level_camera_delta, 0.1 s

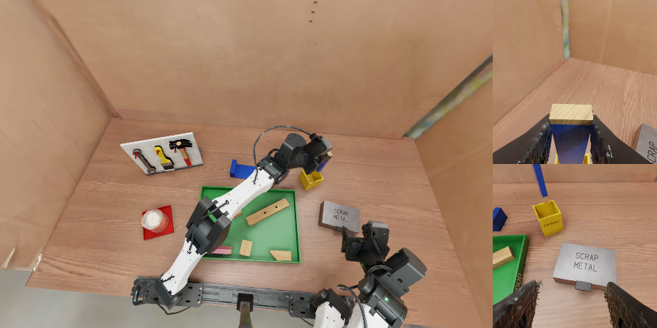R 350 678 132, 9 57 81, 99 0 -11, 57. L 287 633 390, 91 24 32, 32 3 -95, 33. Camera 881, 1 87 48, 100 -1 0

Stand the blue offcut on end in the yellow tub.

R499495502501499500501 L499507499498500500467
